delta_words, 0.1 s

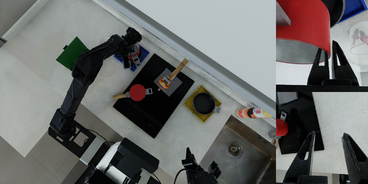R 231 697 -159, 15 76 63, 53 47 -70, 39. L -80 810 385, -9 90 43, -98 0 -19, 5. Camera 900, 0 99 17, 100 0 0

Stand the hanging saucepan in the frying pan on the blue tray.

R right 0 tipaway 0 open 1 L left 3 down 16 tipnear 1 ccw 1 close 5
